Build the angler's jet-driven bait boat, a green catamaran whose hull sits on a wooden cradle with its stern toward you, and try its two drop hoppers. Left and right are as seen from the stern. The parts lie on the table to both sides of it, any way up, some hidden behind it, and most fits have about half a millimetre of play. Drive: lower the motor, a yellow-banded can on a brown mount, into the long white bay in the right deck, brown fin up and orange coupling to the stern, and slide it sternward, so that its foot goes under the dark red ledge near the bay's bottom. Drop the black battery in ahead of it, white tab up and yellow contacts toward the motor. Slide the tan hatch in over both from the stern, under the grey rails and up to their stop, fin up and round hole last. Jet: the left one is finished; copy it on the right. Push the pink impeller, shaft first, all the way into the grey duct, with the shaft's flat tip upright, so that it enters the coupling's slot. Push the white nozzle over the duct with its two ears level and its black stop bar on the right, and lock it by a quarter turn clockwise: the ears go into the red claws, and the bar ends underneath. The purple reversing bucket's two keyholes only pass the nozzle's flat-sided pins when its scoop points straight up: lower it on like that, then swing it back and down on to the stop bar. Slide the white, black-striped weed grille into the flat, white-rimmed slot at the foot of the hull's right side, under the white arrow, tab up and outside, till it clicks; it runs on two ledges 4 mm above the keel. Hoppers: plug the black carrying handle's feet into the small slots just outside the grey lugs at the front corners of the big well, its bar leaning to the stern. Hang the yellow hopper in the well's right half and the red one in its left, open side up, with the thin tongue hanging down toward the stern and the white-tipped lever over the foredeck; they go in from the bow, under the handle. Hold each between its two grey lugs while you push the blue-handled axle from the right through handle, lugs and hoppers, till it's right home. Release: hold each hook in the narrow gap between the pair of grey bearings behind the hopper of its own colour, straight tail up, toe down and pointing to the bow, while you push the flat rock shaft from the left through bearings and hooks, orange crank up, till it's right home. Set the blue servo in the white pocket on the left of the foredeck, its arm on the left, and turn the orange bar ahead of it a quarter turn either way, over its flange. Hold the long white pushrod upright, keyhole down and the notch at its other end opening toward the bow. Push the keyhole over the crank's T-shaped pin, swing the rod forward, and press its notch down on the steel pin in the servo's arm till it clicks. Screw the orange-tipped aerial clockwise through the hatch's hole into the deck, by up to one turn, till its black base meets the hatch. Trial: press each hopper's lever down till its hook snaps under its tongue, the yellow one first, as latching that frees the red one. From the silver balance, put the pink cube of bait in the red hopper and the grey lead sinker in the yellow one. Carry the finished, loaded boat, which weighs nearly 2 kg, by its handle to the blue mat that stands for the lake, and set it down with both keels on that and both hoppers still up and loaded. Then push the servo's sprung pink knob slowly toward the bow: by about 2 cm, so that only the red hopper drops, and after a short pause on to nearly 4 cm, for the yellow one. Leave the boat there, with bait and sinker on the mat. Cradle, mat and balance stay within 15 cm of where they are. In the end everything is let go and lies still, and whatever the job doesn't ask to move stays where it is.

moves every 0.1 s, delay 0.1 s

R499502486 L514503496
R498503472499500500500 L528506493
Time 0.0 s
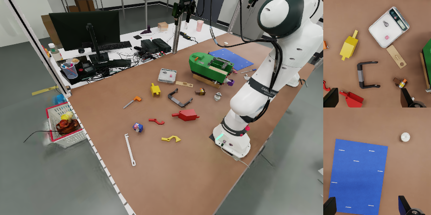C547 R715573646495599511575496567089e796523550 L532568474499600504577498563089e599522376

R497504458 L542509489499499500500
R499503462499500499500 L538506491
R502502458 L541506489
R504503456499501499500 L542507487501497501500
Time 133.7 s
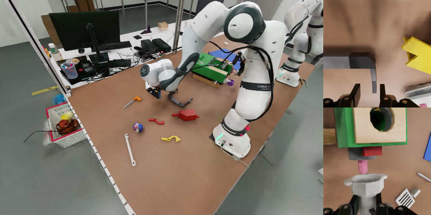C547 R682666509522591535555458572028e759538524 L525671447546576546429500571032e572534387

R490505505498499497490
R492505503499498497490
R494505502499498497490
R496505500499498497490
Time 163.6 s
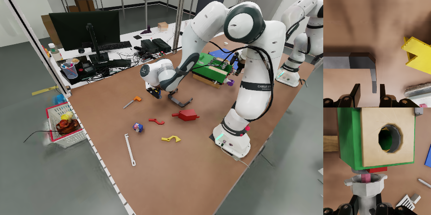C547 R679667511524591535553457573028e756540525 L525671447546576546430500571032e572534387

hold
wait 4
R498499501
R496499503
R495499504
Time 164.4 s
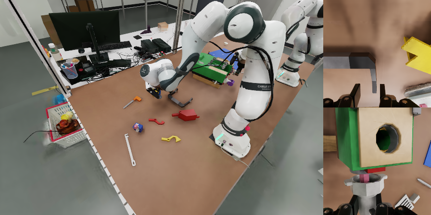C547 R679667511524590536553457573028e756540525 L525671447546576546430500571032e572534387

R496500503
R497501502
R498501500
R499502500
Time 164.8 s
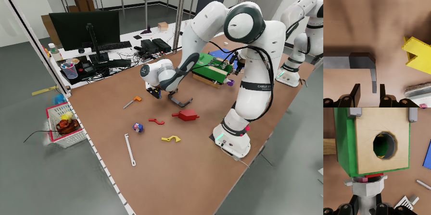C547 R678666512524590535553457573028e756541525 L525671447546576546429500571032e572534387

R499502500
hold
hold
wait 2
R500499500
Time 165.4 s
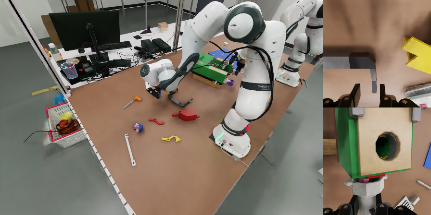C547 R678667512524590535553457573028e756541525 L525671447546576546429500571032e572534387

R500499499
R498499501
R496499503
R493500505
R492500507
R493501507
R492501508
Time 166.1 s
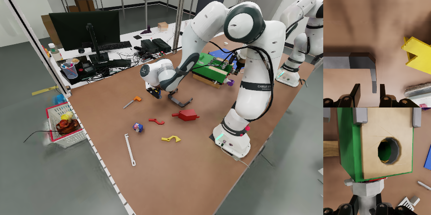C547 R677666512524591535553458573028e755541525 L525671447546576546429500571032e572534387

R491501508
R491501508
R488501510
R486501512
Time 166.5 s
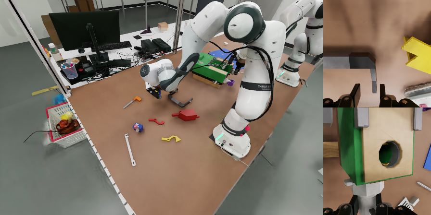C547 R676666513525590535552457573028e754542525 L525671447546576546430500571032e572534387

R486502512
R489502512
R493503509
R497503506
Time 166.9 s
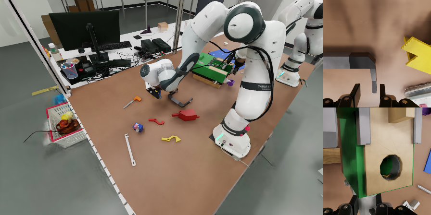C547 R674666514524591535553458573028e754543526 L525671447546576546430500571032e572534387

R498503505
R499503505
R499503504
R500503504
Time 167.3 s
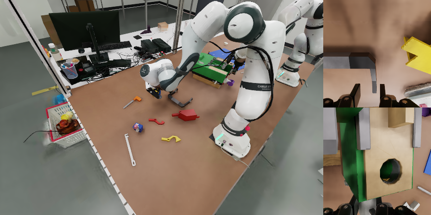C547 R673666514524591535553458573028e754543526 L525671447546576546430500571032e572534387

R500502504
R500502504
R500502504
R500502504
R500502504
R500502504
R500502504
R500502504
R500503503495500504490
R500503503489500508490
R500503502484500512490
R500503502479500515490
R500503502478500517490
R501503501478500518490
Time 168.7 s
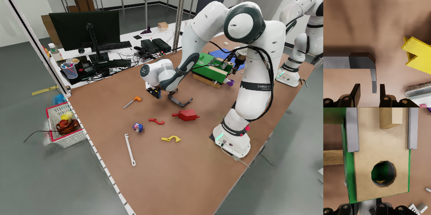C547 R673666514517596523556471578028e758538529 L525671447546576546430500571032e572534387

R501503501478500518490
R501503500478500518490
R501503500479500518490
R501503500479500518490
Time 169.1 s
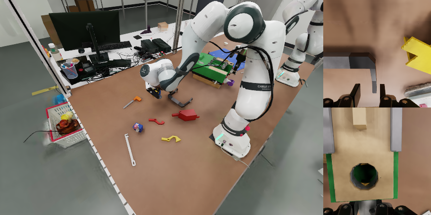C547 R673666514503600502558497581028e766533534 L525671447546576546430500571032e572534387

R501503500480500518490
R501503500480501518490
R501503499481501517490
R501503499482501517490
